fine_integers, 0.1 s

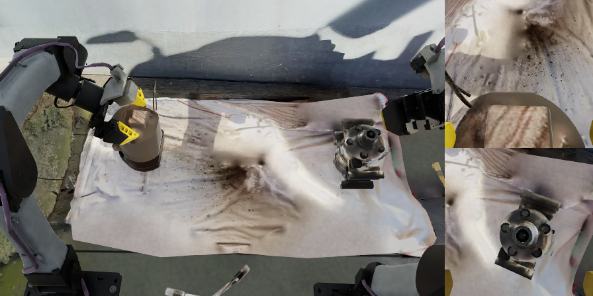R 297 -341 290, 46 26 -85, 39 -92 -7, 85. L 338 193 169, -4 -78 -62, -100 2 4, 84. Camera -89 -17 822, 48 2 -88, 5 -100 0
29734,-34066,29037,-28088,-5405,-7753,8465,33843,19338,16867,16714,-16699,7645,8406

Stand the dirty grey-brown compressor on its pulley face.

29730,-34048,29066,-28086,-5400,-7754,8461,33833,19591,19981,18273,-15799,7678,8509
